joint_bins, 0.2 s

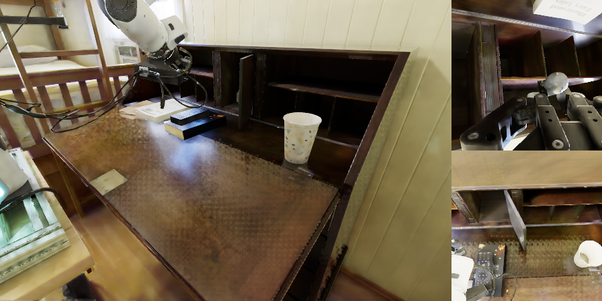R joints -2 -1 -4 -143 115 144 -133, 574 20 170, 73 46 -50, -48 87 11, 19. Camera 71 -670 285, 64 60 -47, 68 -73 -1

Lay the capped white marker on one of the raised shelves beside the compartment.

129 135 129 133 135 121 116 1
